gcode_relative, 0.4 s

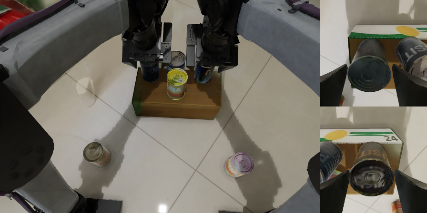R 387 -78 153, 42 1 -91, 2 -100 0, 70. L 388 81 156, 42 1 -91, 2 -100 -1, 70. Camera 50 4 577, 44 7 -90, 8 -100 -4

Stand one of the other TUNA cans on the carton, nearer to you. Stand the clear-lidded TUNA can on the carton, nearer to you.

T1 G91 G1 X0.5 Y0.4 Z19.5 A-0.1 B0.1 C-0.1 S70.2
T2 G91 G1 X0.2 Y-0.2 Z20.2 A0.0 B0.0 C0.0 S70.1
